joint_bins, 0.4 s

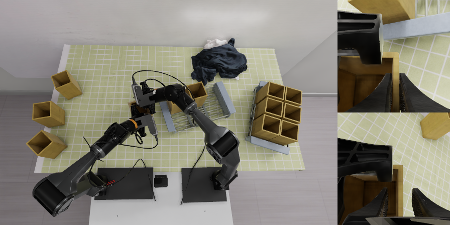R joints 38 110 -101 37 52 -95, 346 98 215, 15 69 -70, 84 28 46, 30. L joints -38 76 -52 0 28 39, 282 61 179, 54 -39 -75, -84 -27 -46, 6. Camera 3 0 982, 35 -5 -94, -4 -100 4

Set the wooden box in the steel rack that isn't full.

127 127 130 131 126 125 0 128 128 128 129 128 126 0
